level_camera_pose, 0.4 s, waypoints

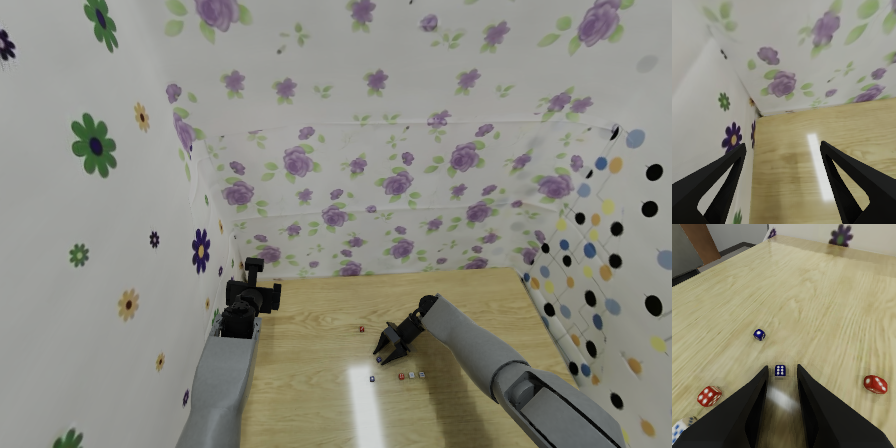R 130 916 328, -69 57 -45, -54 0 84, 34. L -216 722 448, -6 60 79, 99 14 -3, 89. Base. Camera 930, 0 73 69, 100 0 0
R532729332431557455446500584034 L446680362494560579599514497089 B500500500

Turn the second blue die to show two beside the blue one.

R532728332431556454445501583036
